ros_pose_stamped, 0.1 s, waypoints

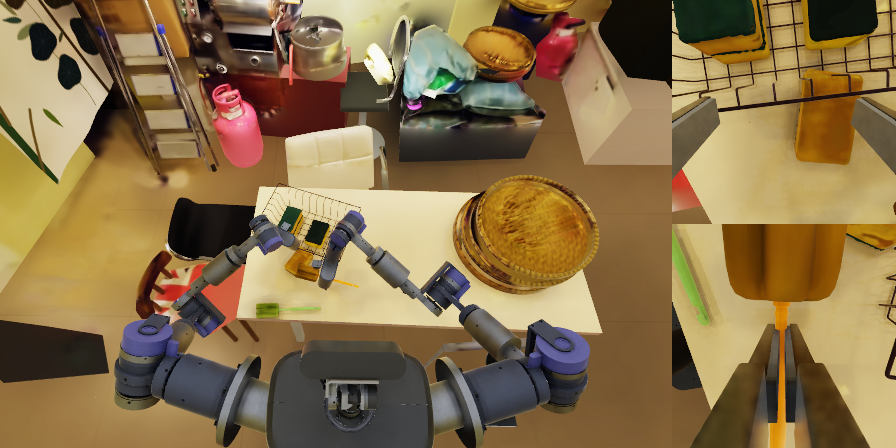R 414 75 108, 2 17 -99, 98 -21 -1, 3. L 547 223 120, 29 -14 -95, -45 -90 -1, 84. Camera -126 22 1391, 51 1 -86, 1 -100 0
right_pose: {position: {x: 0.4140, y: 0.0752, z: 0.1084}, orientation: {x: -0.776, y: -0.625, z: -0.062, w: 0.058}}
right_gripper: {position: 0.0026}
left_pose: {position: {x: 0.5466, y: 0.2231, z: 0.1201}, orientation: {x: 0.961, y: -0.226, z: 0.158, w: 0.034}}
left_gripper: {position: 0.0839}

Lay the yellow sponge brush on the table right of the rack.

right_pose: {position: {x: 0.4566, y: 0.0315, z: 0.1288}, orientation: {x: -0.853, y: -0.515, z: -0.073, w: 0.046}}
right_gripper: {position: 0.0000}
left_pose: {position: {x: 0.5116, y: 0.2159, z: 0.1211}, orientation: {x: 0.957, y: -0.248, z: 0.143, w: 0.036}}
left_gripper: {position: 0.0837}
